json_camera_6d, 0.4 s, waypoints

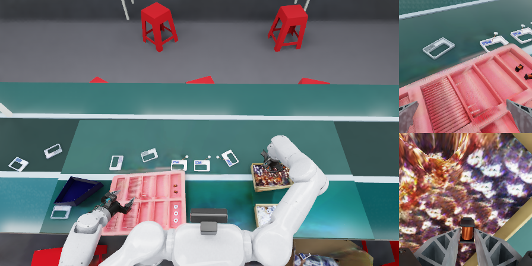R 399 201 1359, 1 53 84, -63 -65 42, 12. L -362 311 1157, 33 -30 89, 91 34 -22, 83. Camera 1319, -1 -53 -85
{"right": {"position": [0.399, 0.201, 1.359], "rotation": [-0.776, 0.538, -0.328, -0.630, -0.651, 0.423], "gripper": 0.012}, "left": {"position": [-0.362, 0.311, 1.157], "rotation": [0.242, -0.889, -0.390, 0.913, 0.344, -0.218], "gripper": 0.083}}

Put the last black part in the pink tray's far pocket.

{"right": {"position": [0.388, 0.175, 1.319], "rotation": [-0.779, 0.537, -0.324, -0.627, -0.655, 0.421], "gripper": 0.001}, "left": {"position": [-0.362, 0.311, 1.157], "rotation": [0.242, -0.889, -0.390, 0.913, 0.344, -0.218], "gripper": 0.083}}
